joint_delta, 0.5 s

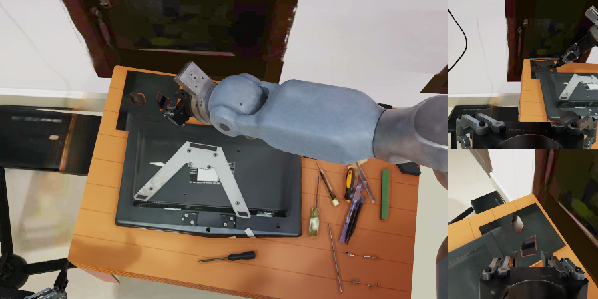R joints 15 74 -80 70 93 -26 12, 601 92 39, 38 42 -82, 74 -67 0, 40. L joints 112 -78 -72 -136 -19 34 40, 292 327 188, 78 -22 -59, -25 -97 4, 103. Camera 153 29 1135, 29 -3 -96, -12 -99 0

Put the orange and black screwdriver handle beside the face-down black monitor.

R542385511682635486661490
